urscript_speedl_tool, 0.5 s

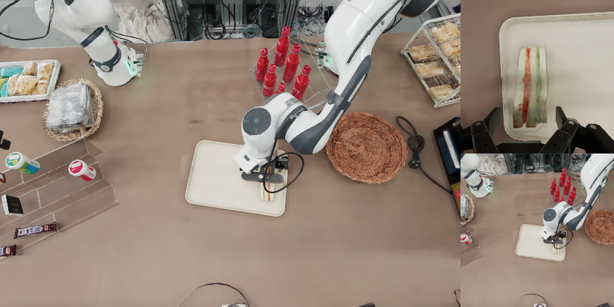R 107 854 281, 19 98 -3, -97 20 15, 76. Camera 950, -3 93 37, 100 4 0

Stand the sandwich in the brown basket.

speedl(in_tool([-0.001, 0.000, 0.015, 0.01, 0.00, 0.01]), a=5)
rq_move(146)
